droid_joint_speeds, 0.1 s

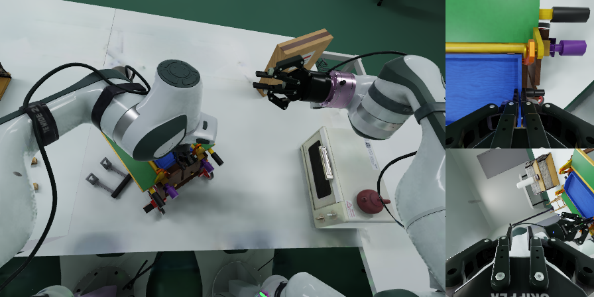R joints -42 -9 33 -115 90 87 5, 531 -165 471, 8 99 -7, -39 -4 -92, 26. L joints -31 -1 -14 -109 -2 108 11, 414 19 242, -1 -1 -100, -78 -63 1, 5. Camera 150 11 868, 43 -18 -89, -2 -98 19

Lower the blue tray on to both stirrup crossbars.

[0.00, 0.00, 0.00, 0.00, 0.00, 0.00, 0.00, 0.69, 0.00, 0.01, 0.00, -0.06, 0.00, 0.07, 0.00, 1.00]
